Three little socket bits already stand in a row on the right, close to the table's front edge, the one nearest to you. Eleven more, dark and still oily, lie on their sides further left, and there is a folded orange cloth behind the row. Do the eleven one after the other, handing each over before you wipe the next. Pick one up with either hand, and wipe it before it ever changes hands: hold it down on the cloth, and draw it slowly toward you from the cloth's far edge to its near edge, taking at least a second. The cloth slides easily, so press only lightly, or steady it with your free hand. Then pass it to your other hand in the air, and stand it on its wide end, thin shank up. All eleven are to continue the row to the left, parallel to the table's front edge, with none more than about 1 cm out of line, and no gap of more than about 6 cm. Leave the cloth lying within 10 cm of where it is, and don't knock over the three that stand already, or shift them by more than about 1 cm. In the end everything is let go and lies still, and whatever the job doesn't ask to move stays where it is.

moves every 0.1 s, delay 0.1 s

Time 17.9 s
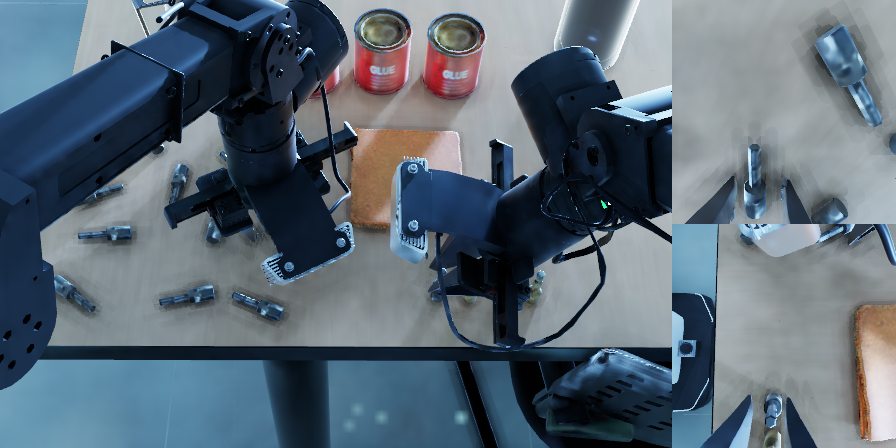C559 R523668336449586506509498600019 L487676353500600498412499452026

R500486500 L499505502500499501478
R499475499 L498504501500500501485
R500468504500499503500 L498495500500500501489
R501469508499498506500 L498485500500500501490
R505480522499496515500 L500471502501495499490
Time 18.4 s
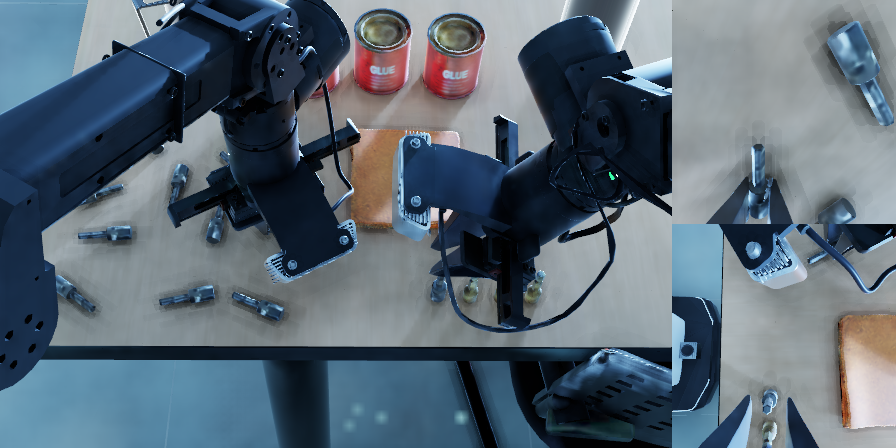C559 R522660338447585507509498600020 L487676353500600498412499452012

R507491535499494523500 L504460504502490497490
R510503545500493529500 L511467509505477492490
R507507548501492532500 L516479513507466488490
R504514540502492529500 L523488519507454481490
R503519530502494524500 L528488525509447476490
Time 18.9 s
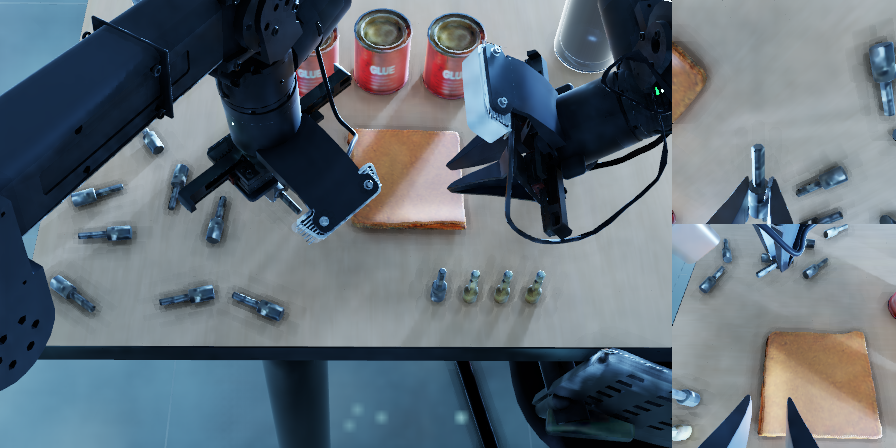C559 R527661358420559502503501600020 L490666357506600505432508427012

R501519515502496515500 L531489528507445472490
R499517505502498508500 L532489529505444469490
R498508502502499504500 L533488529502445466490
R498503501501499503500 L533486530500447463490
R498499500500499503500 L533488530498450461490
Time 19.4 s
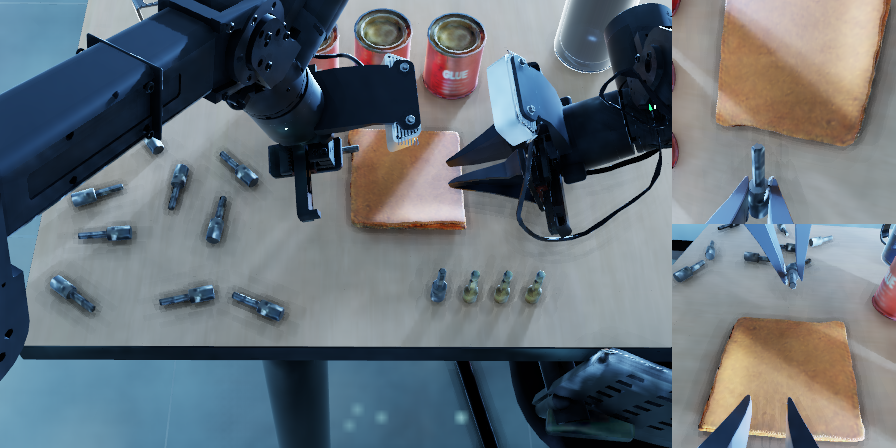C559 R528670364412547500500499600020 L499667367527593526508524403012

R498497499 L532491530497452459490
R498495499 L529494527496460462490
R499496499 L526496524496467465490
R499496499 L520497517497479476490
R499496499 L513498511499488485490
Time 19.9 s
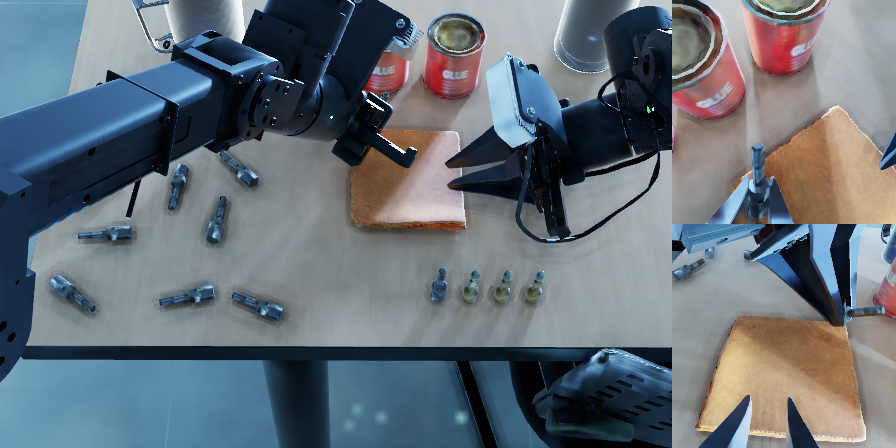C559 R528671364411546500500499600020 L511670378546575547577493437012

R499497499 L509493506501495491490
R499498500 L507491505503499494490
L506490504503501496490
L505490504503501497490
L505490504502501497490
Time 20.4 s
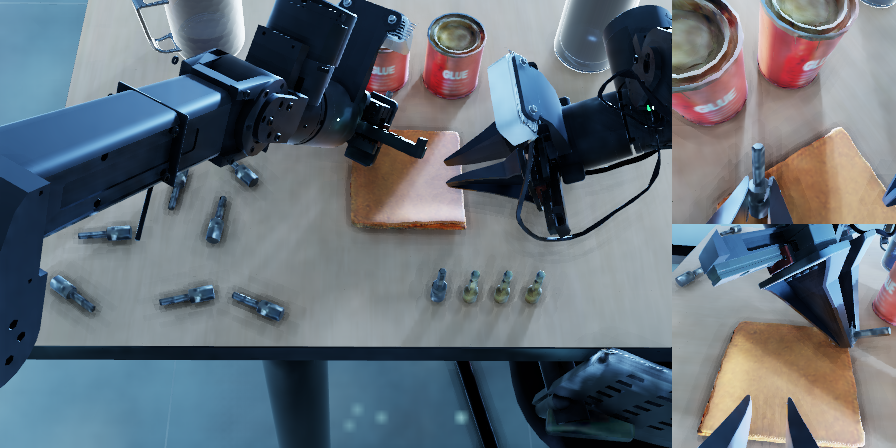C559 R528670364410544500499499600020 L512671380548572550581485443012

L505491504502501498490
L504492503
L502495502
L501497501
L501498501
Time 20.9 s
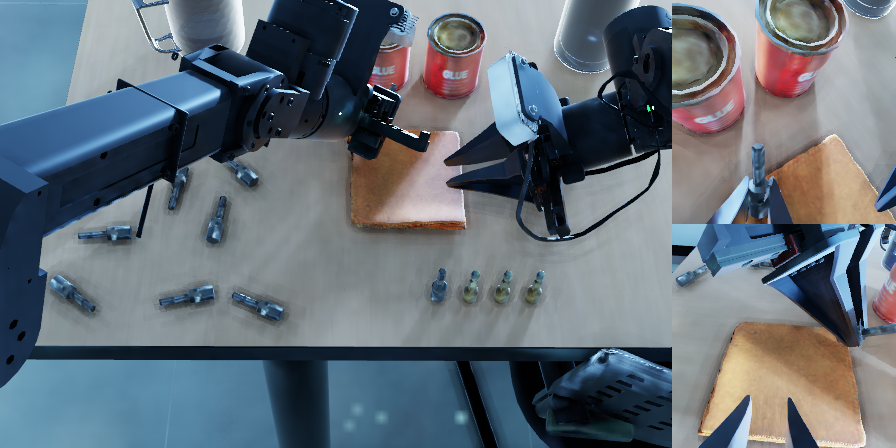C559 R528670364410544500499499600020 L513670380549571550580485442012

hold
hold
hold
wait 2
R500504500 L500502500
R500507500 L500505500
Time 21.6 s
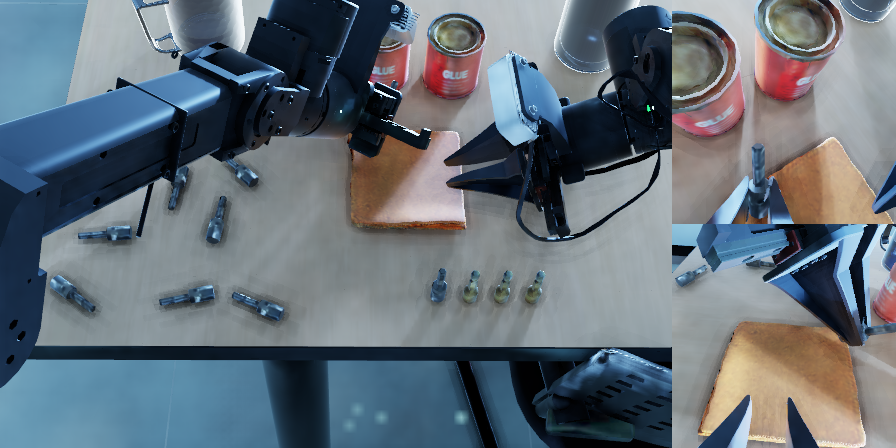C559 R528670364410544499499500600020 L514669381550571550580485442012

R501512500 L501509500
R501516500 L501512500500499500490
R501514500 L501512499
R500509500 L500510499
R501508500 L499506497
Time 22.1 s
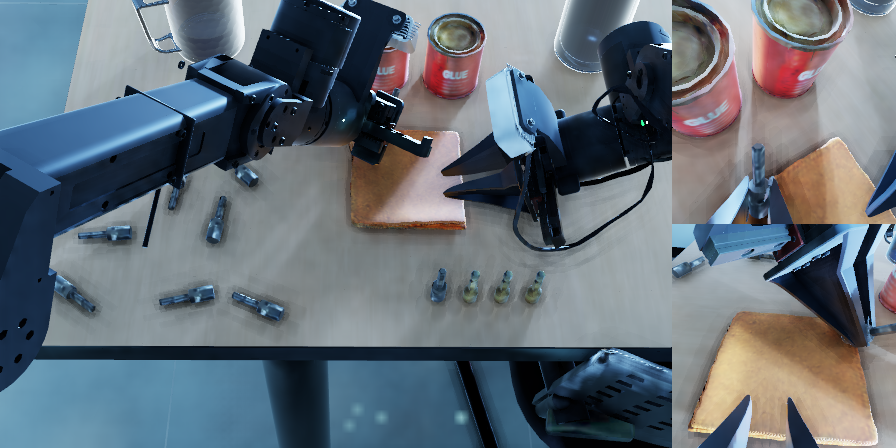C559 R527674364409542499499499600020 L514672381550570551580485442012

R502508500 L498506494
R502508499 L497507488498500502490
R502508499500500497500 L497507483496500503490
R502508499500500497500 L497507479495500504490
R503508499500501497500 L497507477495500504490
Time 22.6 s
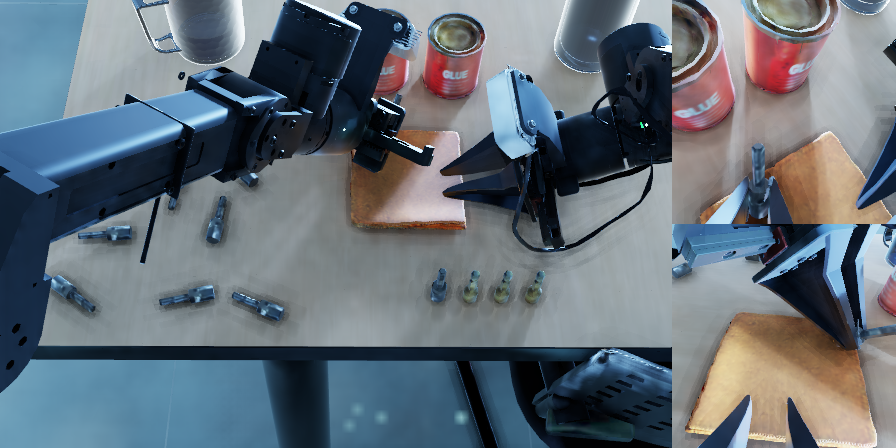C559 R527674364409541499499498600020 L515672378551569551580485442012

R502507499499501497500 L497507476495500504490
R502507500499501496500 L496507477495499504490
R503507500499501495500 L496507477495499504490
R503507500499501495500 L496507477495499504490
R503507500499501496500 L496507477495500504490
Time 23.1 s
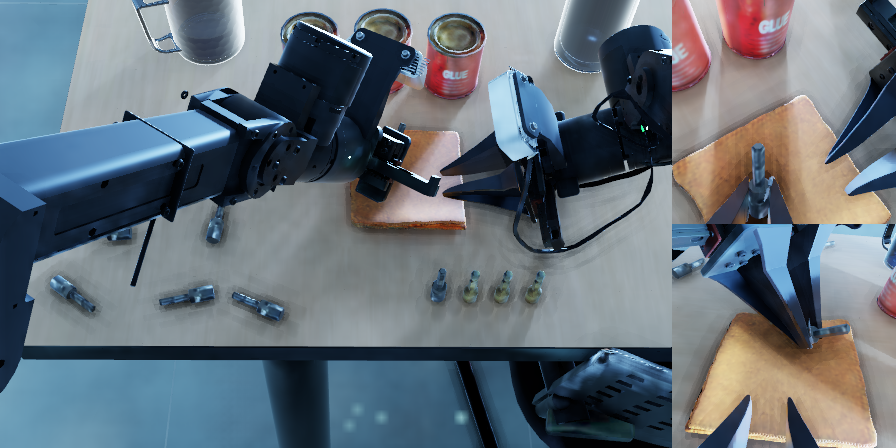C559 R527674364409541500499498600020 L515672370549573548580485442012

R503506500499500497500 L495507477495500504490
R502506500500500497500 L495507477495500504490
R501506499 L495506477495499504490
R501506499 L495506478495499504490
R502506500 L495506479495499504490
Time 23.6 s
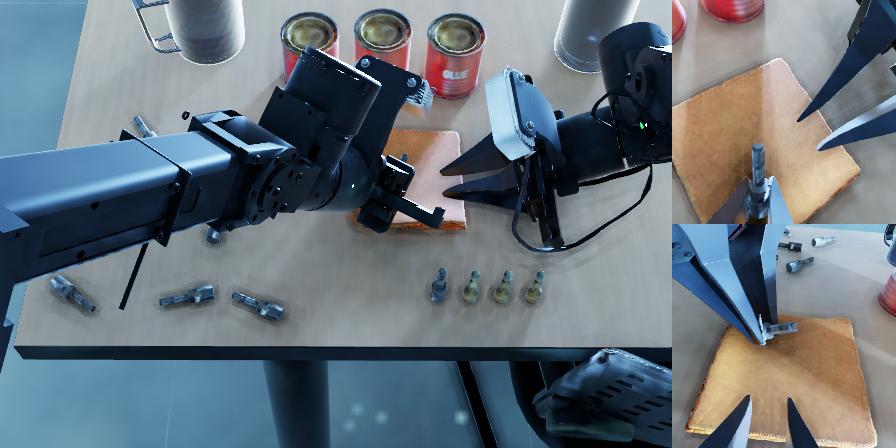C559 R527674364409542500498498600020 L515672361548576545580484442012

R502506500 L495505484496499504490
R501506499 L495505488497499503490
R501501499 L495496492498501503490
R501497499 L495486494499503502490
R501481498498501498500 L498474497507515499490
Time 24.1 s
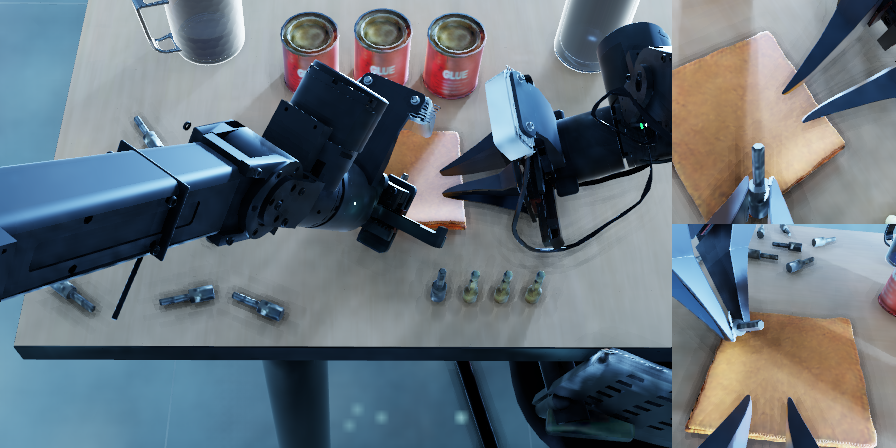C559 R527674364410543500498497600020 L515672356546579542580484442012

R499464496 L502464500515527496490
R495447493496502503500 L503468502523535494490
R488432490495502510500 L504476502528538493490
R485436488494503512500 L505483500525531493490
R483447485493503512500 L505485500521523494490
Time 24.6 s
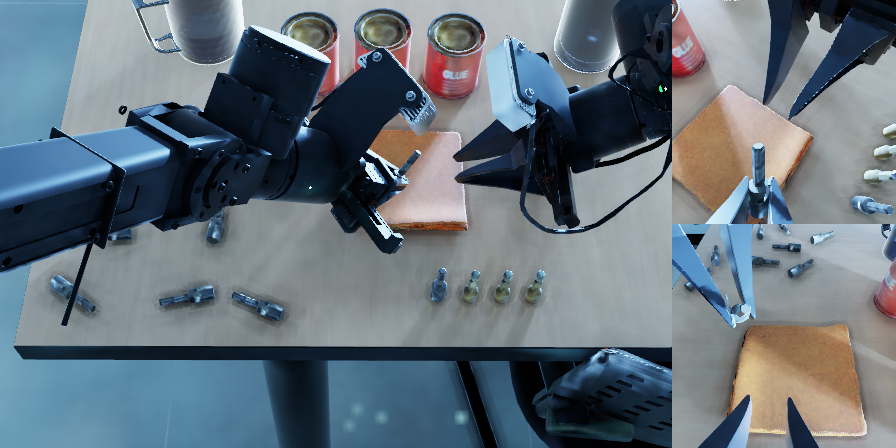C559 R529663361415553500504505600020 L516661357569563535547498412012

R484458488494502512500 L503488500513512497490
R486462493497500512500 L502493499506506498490
R489468497500499512500 L501496498
R490472498502498512500 L500497498
R491473499503498512500 L500498498
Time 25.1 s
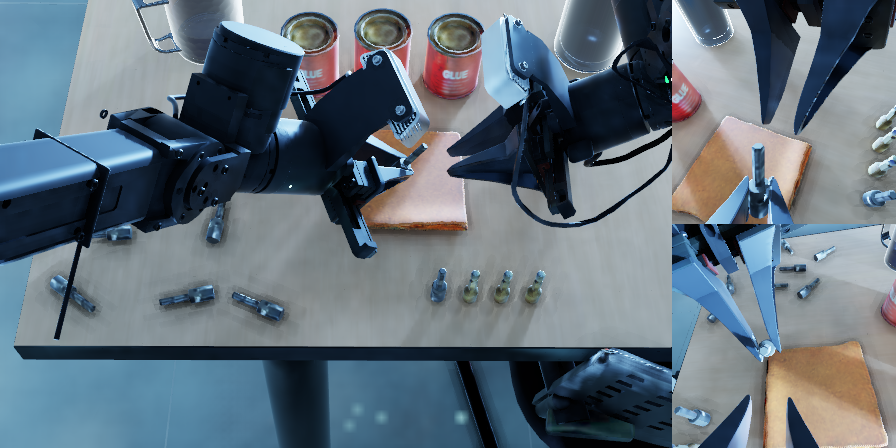C559 R526656357415553500509515598020 L517658357576556533534509406012

R490474499503498512500 L500498498
R490474499503497512500 L500498499
R491474500503497512500
R492477499503497511500
R493483498501498509500
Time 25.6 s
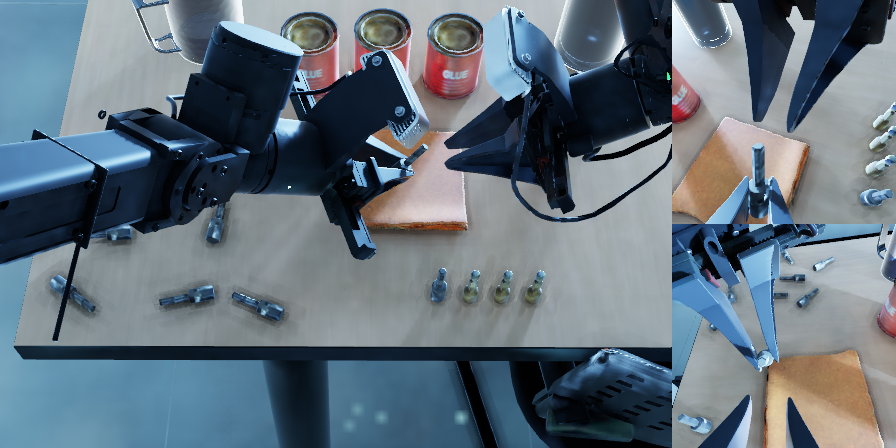C559 R525653358413549500508514599020 L517657357577555532533509406012

R495488498501499506500
R497493499500499504500
R498496499
hold
hold
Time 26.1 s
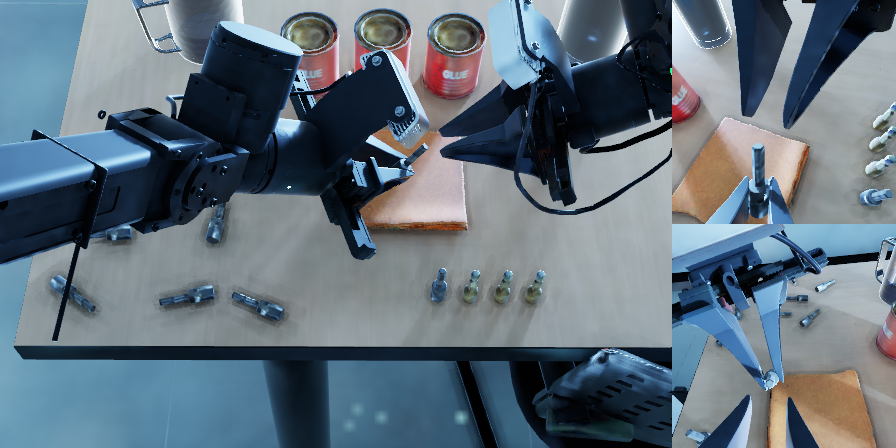C559 R524649357410544500506513599020 L517657357577555532533509406012

hold
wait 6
R497502500
R494503500
R489506500
R486507501501500499500
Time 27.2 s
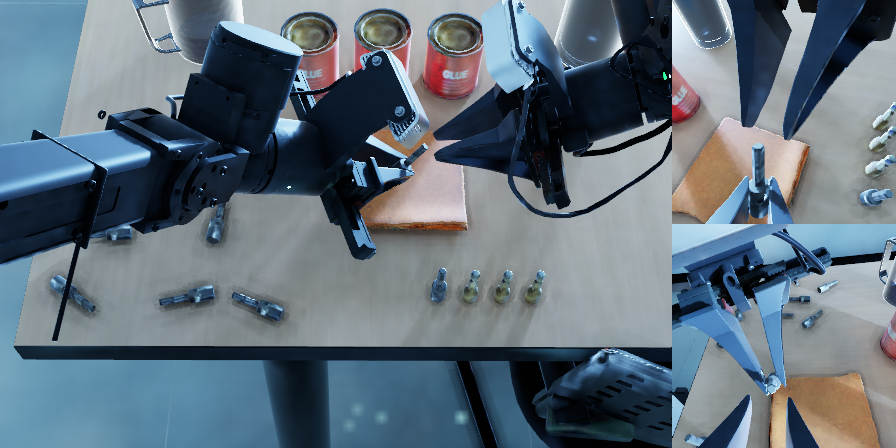C559 R522650357410544499506513599020 L517657357577555532533509406012

R487506502
R491505502
R497504502501501498481
R501503503501501497481
R502502503501501498493
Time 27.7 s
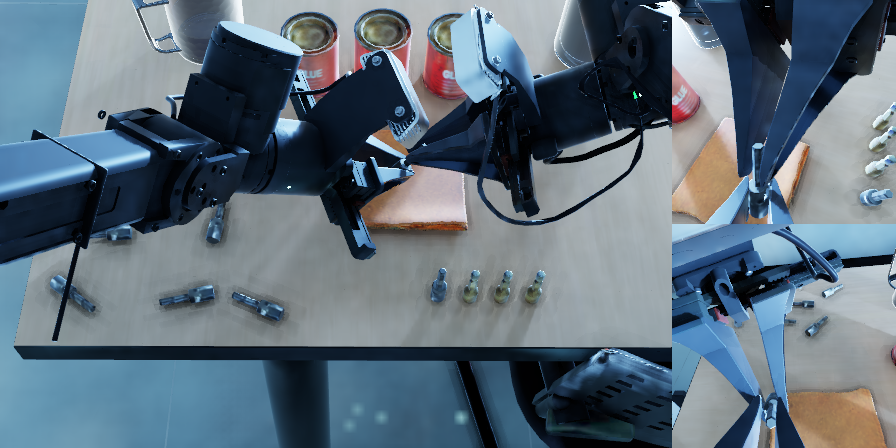C559 R517652357410543498504513599007 L517657357577555532533509406012

R502502502
R502502502
R502502502
R501502502 L500500500500499501517
R501503502 L500500500500499501517
R501502501 L494497499500499501514
L489495496
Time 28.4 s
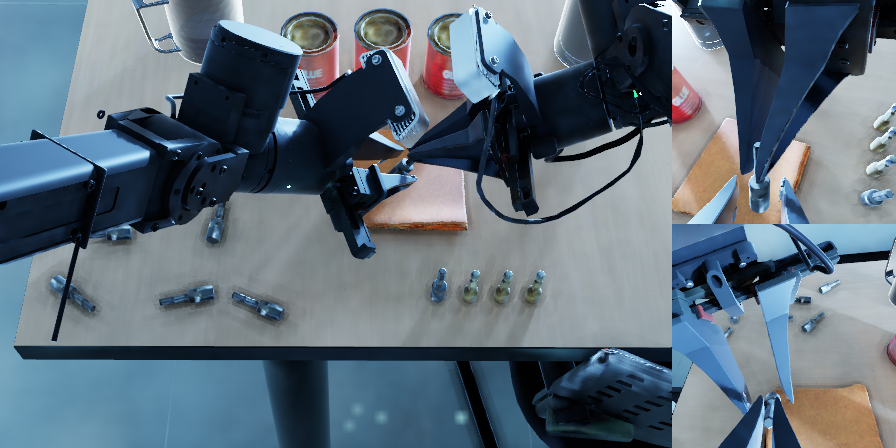C559 R518653357411545499505512599005 L517657357577555533533510406027

L482493490491494501500
L476494487482489501500
L475500485469479501500
L474507484461471502500
R499499498500500499496 L473511482456464504500
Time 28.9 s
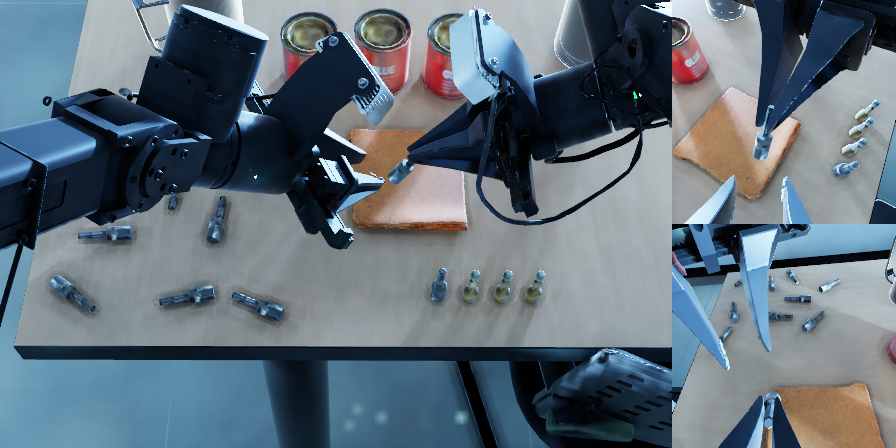C559 R518653357411545499505512599005 L509652353573561532544494410028

R499499497500500498496 L472510481455459505500
R499499486502501489496 L471509481457454506500
R497500476504501480496 L470510480459451507500
R495500467505500472496 L470509480462449509500
R496504462505500467496 L470509480465447510500
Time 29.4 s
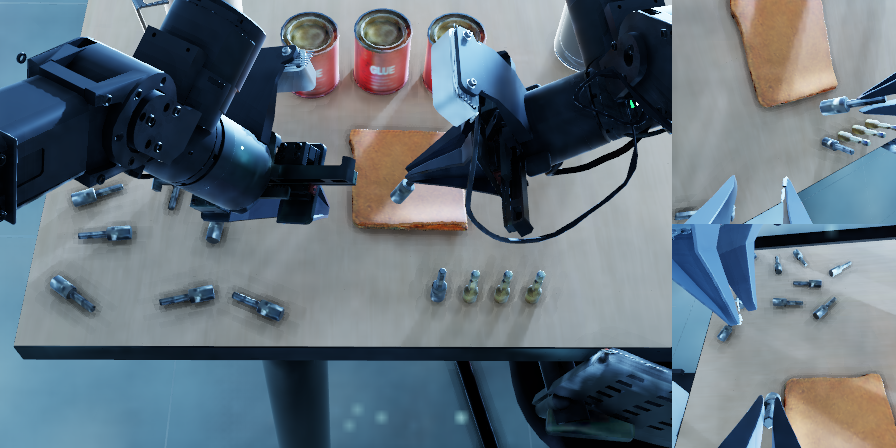C559 R517653351419559501507508599005 L495656345546586522589457482028

R499512463504501468496 L470512480469445512500
R501517468504501472496 L469517479471444514500
R503524482502502482496 L470520480476445516500
R504526493502502490496 L470522481480446517500
R504523501502502495496 L475521484486456515500
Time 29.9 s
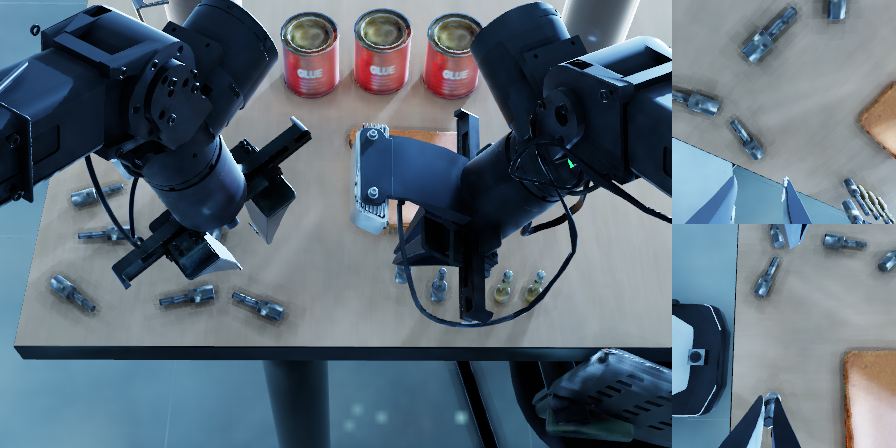C559 R515659335448585504507500600005 L483660337515598509572483567028

R502518504 L480519487490465513500
R500511503 L487513492495479509500
R500506502 L491510494496490506500
R500503502 L494506496498496504500
R501503501 L495505495498499503500
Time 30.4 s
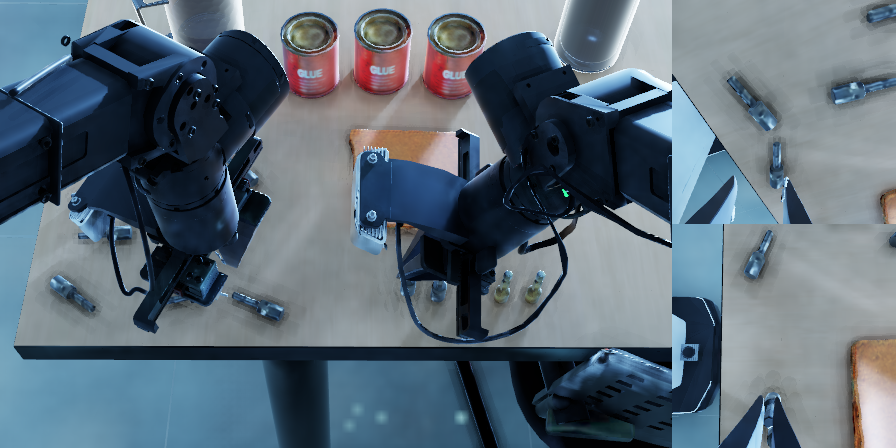C559 R516665336450586506508498600005 L478664334502600503542496591028

R501503501 L495505496498499503500
R501502501 L495504496498499503500
L496503497498500503500
L496503497
L497502498
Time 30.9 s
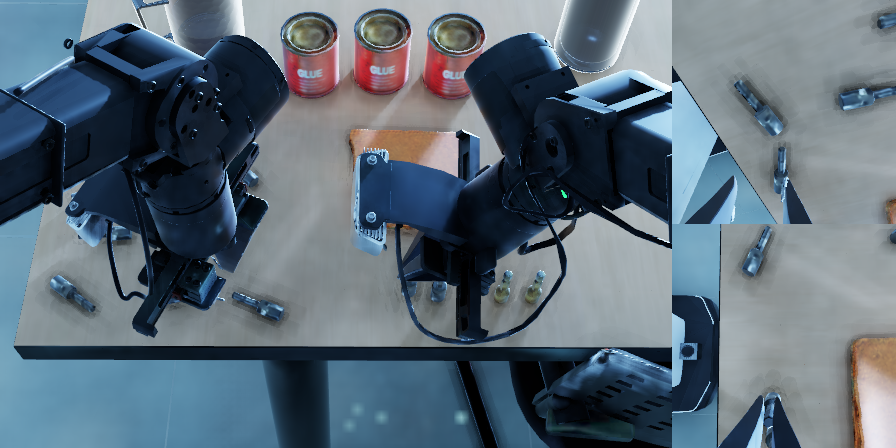C559 R516665336451587506509498600005 L477665333500600502541499591028

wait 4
R500501500
R499503500500500501496
R499505500500500502496
R499508499500500503496
R499506499499500503496
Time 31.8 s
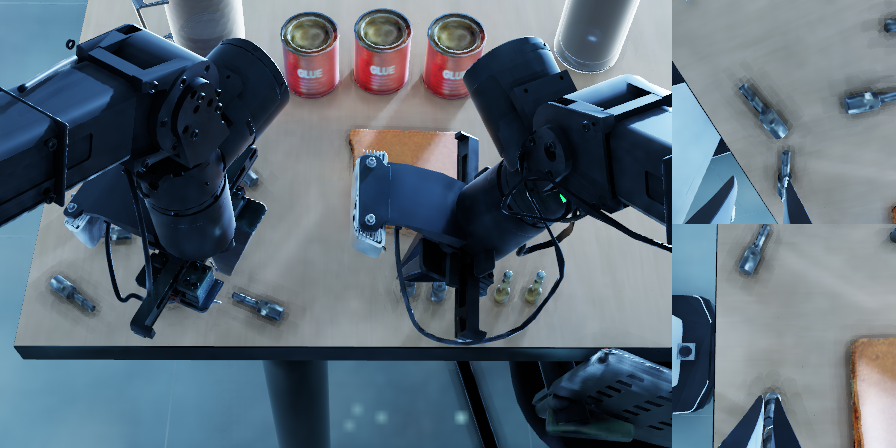C559 R516666336451587507509497600005 L477666332499600501541500591028

R498504499499500503496
R498501499500500503516
R499500499499500502516
R500498498499500501512
R500496498
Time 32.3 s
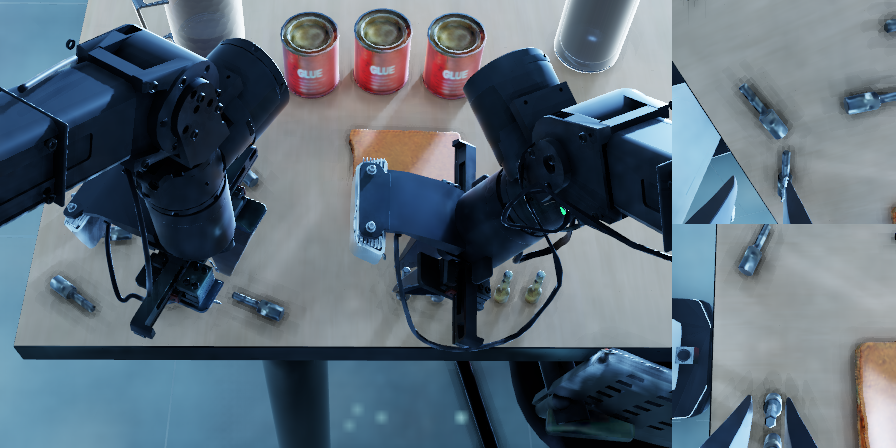C559 R515668336449586507508497600019 L477666332499600501541500591028

R500486498
R500476498
R502469503500499504500
R505470507499498506500
R513480522499496515500 L510501500
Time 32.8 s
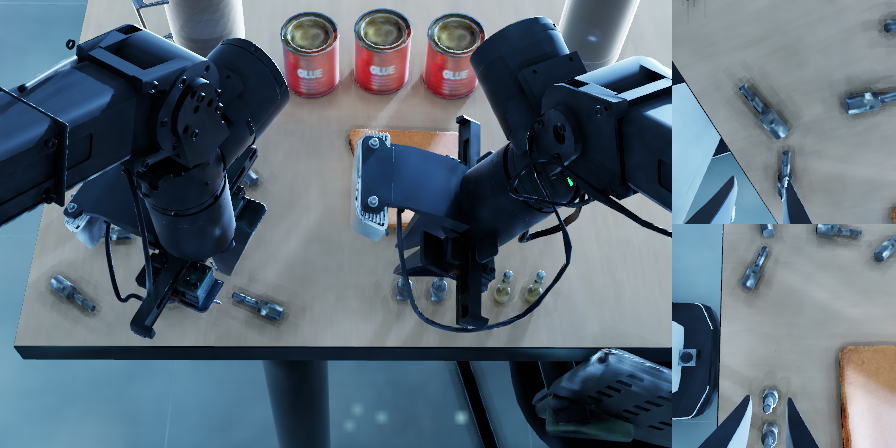C559 R515662337448585507509497600020 L477666332499600501541500591028

R518490534499494523500 L520502500
R523504543499493529500 L528509499
R522508546501492532500 L529515499
R516515538502493529500 L518521501
R513520529502494524500 L508524502
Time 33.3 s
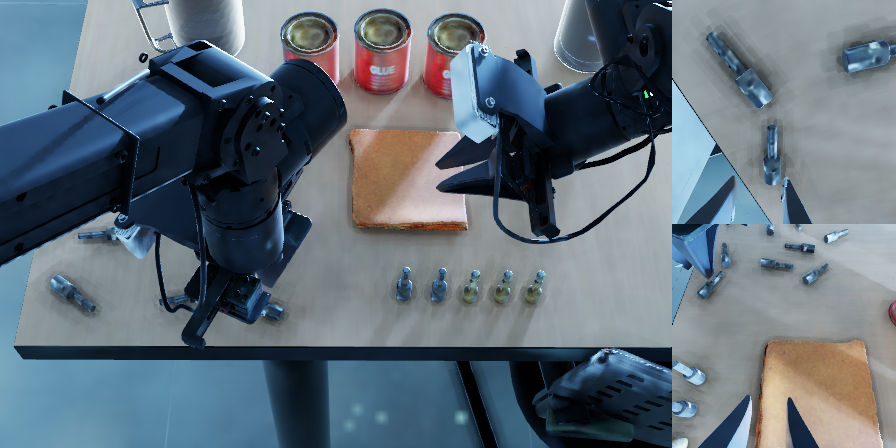C559 R526661358419559503503500600020 L486670331498600500543501591028

R505520514501496515500 L502520503
R500518503500497508500 L501515503
R498509500501498504500 L502507503501499498486
R498502500501499503500 L501505502501499498486
R498497499501500503500 L500504500500499499478
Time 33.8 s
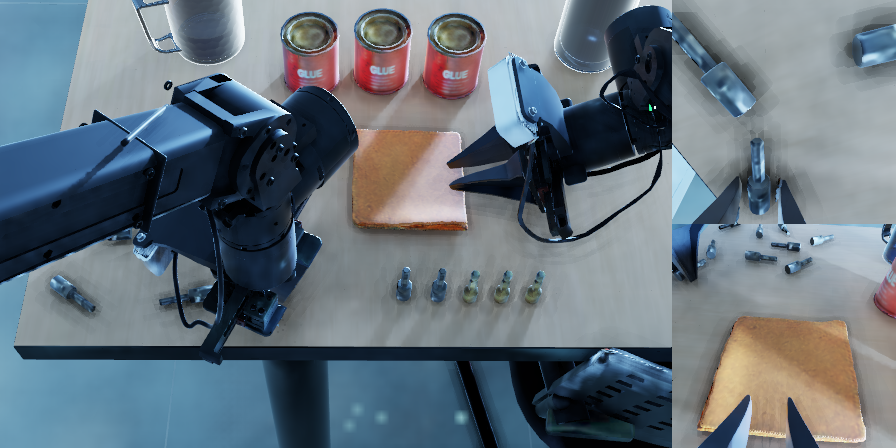C559 R528671364411546500500499600020 L487676332499600501542500591020

R498497499 L500504500500500500484
R499496498 L501494501500500500489
R499494498 L500484500500500500489
R499494498 L503470504502504498489
R499495499 L505459508504509497490
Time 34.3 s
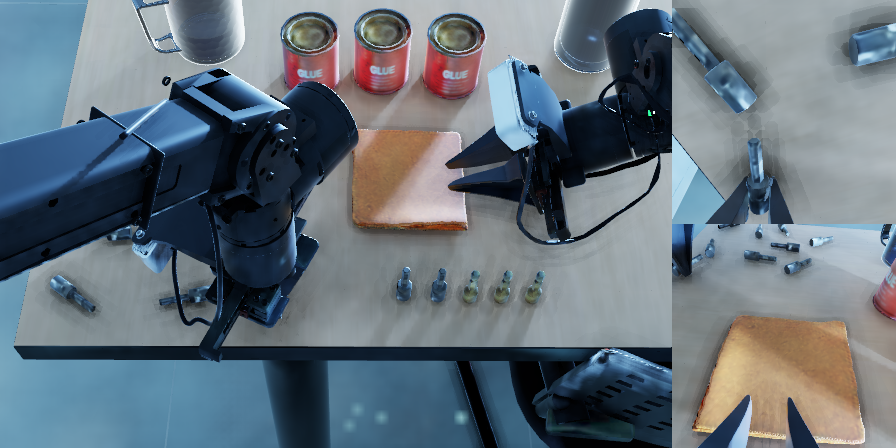C559 R528671364411545500499498600020 L488674332499600501542500591012

R500496499 L513465522510522493490
R500498499 L517477531513534492490
L524488543520545492490
L530492550525551491490
L533494554530554494490
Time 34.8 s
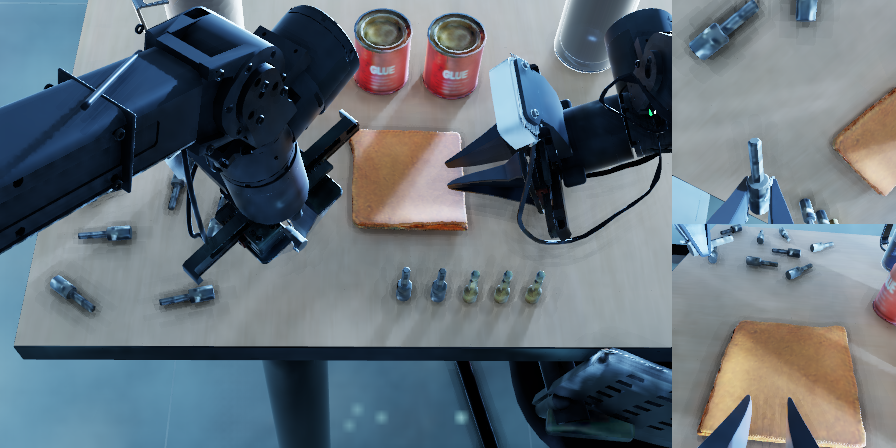C559 R528670364410544500499498600020 L494664345513598517576480562012

L534492556533554496490
L534494556537552500490
L534496555540550502490
L530499550538543503490
L528500546536537504490
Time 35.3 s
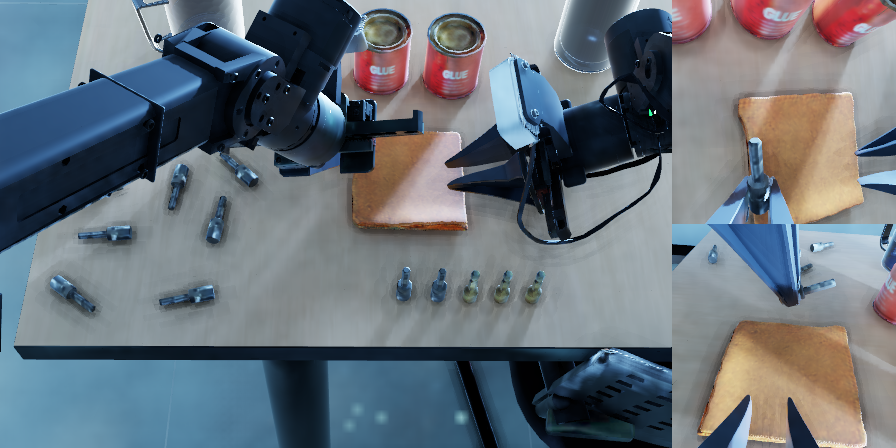C559 R528670364410544500499499600020 L506667367535585539593468485012

L521498533527525503490
L515496521518516501490
L510491511510508499490
L508489507506504497490
L506489505504502497490
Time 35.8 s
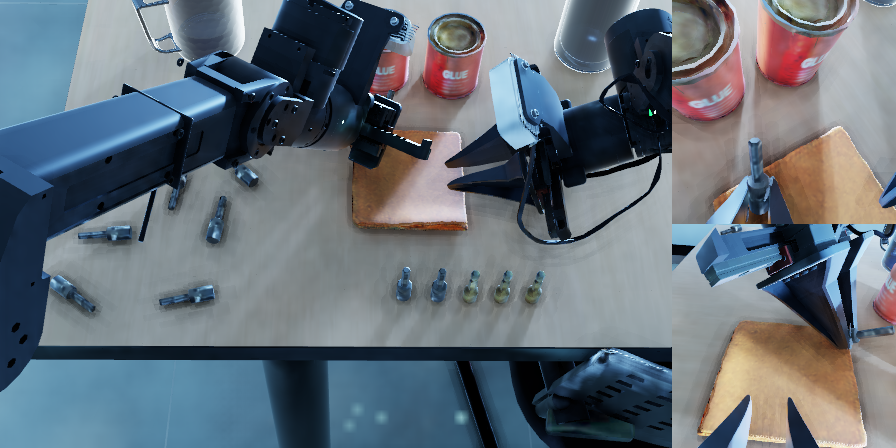C559 R528670364410544500499499600020 L513672379547573550582485445012

L505490504503502497490
L505490503503502497490
L505490503503502497490
L504492503502501498490
L502494502
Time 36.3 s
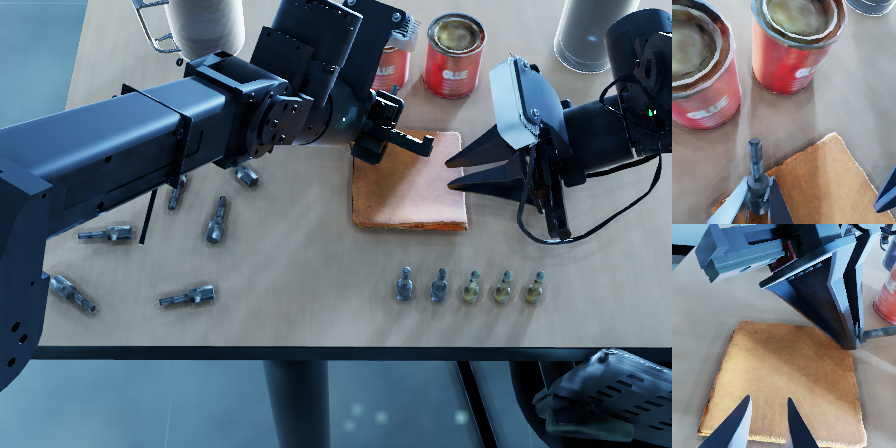C559 R528670364410544500499498600020 L514670380549571550581484443012

L501496501
hold
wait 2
R500503500 L500501500
R500507500 L500504500
R500513500 L500508500
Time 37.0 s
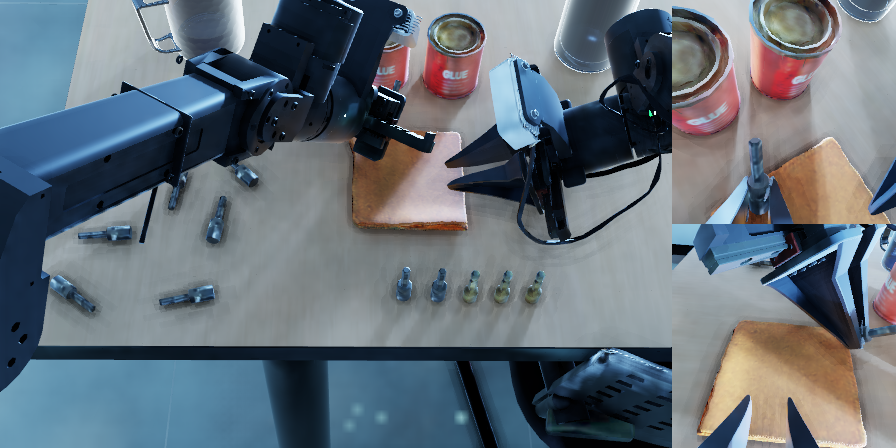C559 R528670364410544500499498600020 L514670380550570551581484443012

R501518500 L500513499
R501517499 L499514499
R500513499 L499514499
R500508500 L500510497
R501507500 L500507495
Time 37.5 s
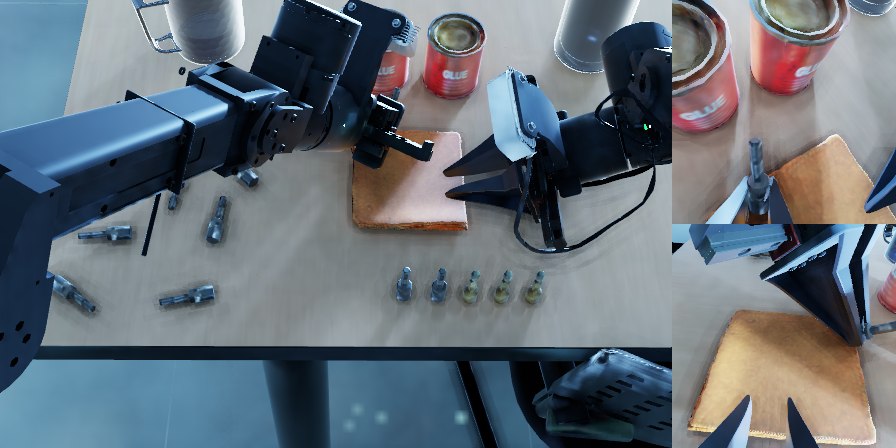C559 R528674364410543501499497600020 L514672380550570551581484443012

R501507499 L500505490499500502490
R501507499 L498506485497500503490
R501508499 L498506481496500503490
R500508499 L498506479496500503490
R501507499 L498506479496500503490
